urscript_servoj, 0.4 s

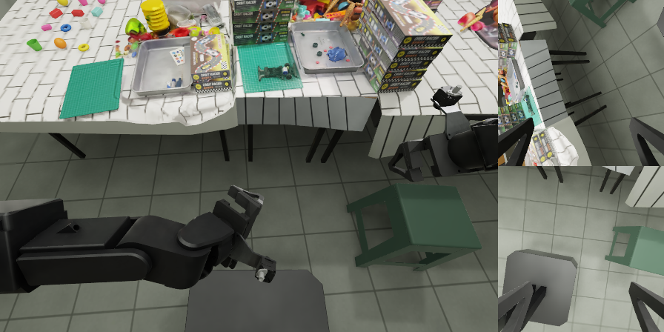R joints -51 72 78 -131 -78 -48 52, 437 -303 205, 34 7 -94, 18 -98 0, 99. L joints 32 -39 -87 128 -16 -23 -55, 348 26 134, 51 -51 -69, -61 36 -71, 99. Torso joints 12. Base. Camera 220 23 579, 49 0 -87, 0 -100 -1
servoj([-0.8825, 1.2595, 1.3621, -2.2816, -1.3528, -0.8399, 0.9096]) # right
rq_move(2) # right
servoj([0.5638, -0.6750, -1.5220, 2.2358, -0.2758, -0.3971, -0.9673]) # left
rq_move(3) # left
set_torso([0.012])
set_base([0.000, 0.000, 0.0000])

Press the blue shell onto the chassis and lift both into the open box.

set_base([0.019, 0.002, 0.0000])
